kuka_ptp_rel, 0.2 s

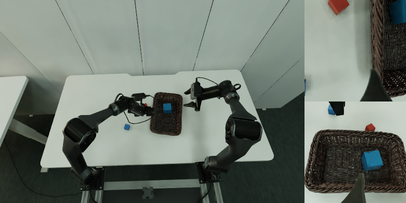R joints -14 95 -65 51 68 -117, 348 -221 231, 22 69 -69, 98 -18 12, 69. L joints -37 107 -71 -18 37 -16, 313 8 147, 16 -38 -91, -19 -92 35, 49. Camera -104 -20 998, 51 -1 -86, -6 -100 -2

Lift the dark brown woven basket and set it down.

END
